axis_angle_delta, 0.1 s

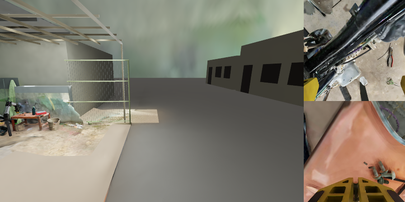R 339 -626 53, 15 -9 -98, -36 -93 3, 5. L 273 359 305, 43 0 -90, 3 -100 1, 94. Camera -4521 732 1173, 48 -85 -22, -87 -49 0

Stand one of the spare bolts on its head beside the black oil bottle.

right position: 0.4 0.1 0.8; rotation: -0.08 0.01 1.00 21.1; gripper: 0.0
left position: 0.0 0.0 0.0
